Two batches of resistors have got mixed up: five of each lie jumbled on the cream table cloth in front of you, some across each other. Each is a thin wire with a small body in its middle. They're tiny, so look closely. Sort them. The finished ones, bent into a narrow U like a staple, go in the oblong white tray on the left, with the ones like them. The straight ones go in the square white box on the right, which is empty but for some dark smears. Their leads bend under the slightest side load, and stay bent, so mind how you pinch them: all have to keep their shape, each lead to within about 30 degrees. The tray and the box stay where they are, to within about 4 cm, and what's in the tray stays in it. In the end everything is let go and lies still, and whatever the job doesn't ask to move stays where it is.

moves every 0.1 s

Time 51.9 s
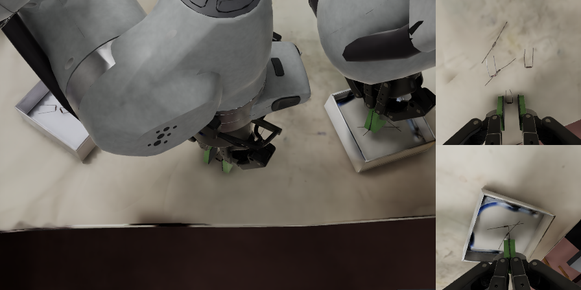C568 R548664323509597477567477429001e569508269 L498672314499600499586500449021e446513277

L498501499
L498501499
L498501499
L498501499
L498501499
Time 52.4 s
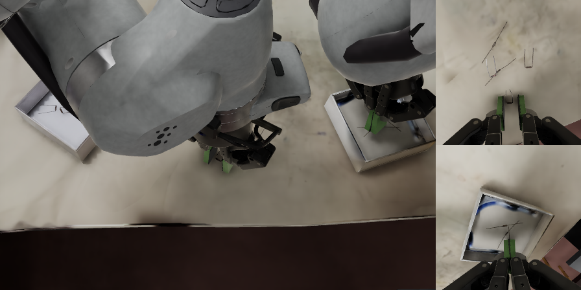C568 R548664322509597477567477429001e569508269 L498672314499600499586500449021e446513277

L498501499
L499500500501501499478
L500499500501501499478
L500500500501501499478
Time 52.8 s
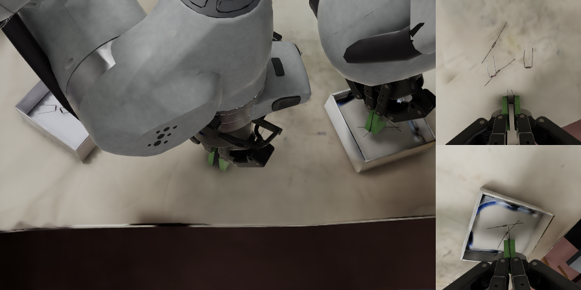C568 R548664322509597477567477429001e569508269 L498671314500600499586500449009e446513277

L500500500501501499490
R500500500500500500515 L498495500501501499490
R500500500500500500515 L497490499501501499490
R500500500500500500514 L494478500
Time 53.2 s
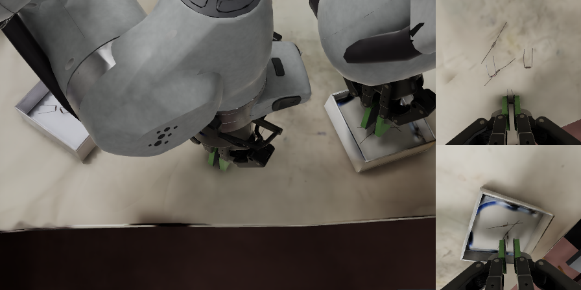C568 R548664322509597477567477429015e569508269 L499671314500600499586499449009e446512276

L491467502
R500495500 L476463509
R500490500 L461463515502503501490
R500488500 L458470515503503501490
